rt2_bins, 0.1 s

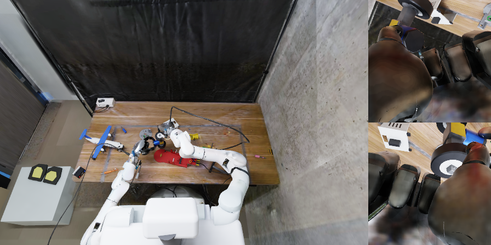R 532 94 246, 0 23 -97, -99 -14 -3, 61, tips -34 -127 241, -33 -202 243, -7 -144 142, 13 -146 138, 32 -150 128. L 511 138 182, 35 -81 -46, 92 39 1, 29, tips -33 150 232, -35 190 233, -12 152 144, 5 158 133, 24 162 123. Camera -106 -29 1373, 55 -2 -83, -2 -100 2

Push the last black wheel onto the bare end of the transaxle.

0 128 128 128 128 128 128 19 125 137 128 125 119 127 128 128 128 128 128 128 128 128 128 127 126 130 127 127 127 255 128 128 128 128 128 128 128 128 128 128 128 128 128 128 128
